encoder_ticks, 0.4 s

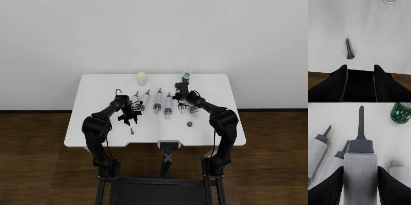R joints 26 109 -68 -25 18 34, 446 -135 118, 58 14 -80, 20 -98 -2, 43. L joints -16 100 -61 -14 62 -24, 257 176 97, -20 -17 -97, 24 -96 11, 37. Camera -164 45 1079, 50 -1 -87, -1 -100 0
2338,3291,1274,1762,2248,2430,43,1870,3187,1358,1894,2754,1777,37

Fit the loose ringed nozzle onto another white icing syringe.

2338,3348,1201,1760,2351,2493,30,1889,3233,1356,1915,2763,1738,38
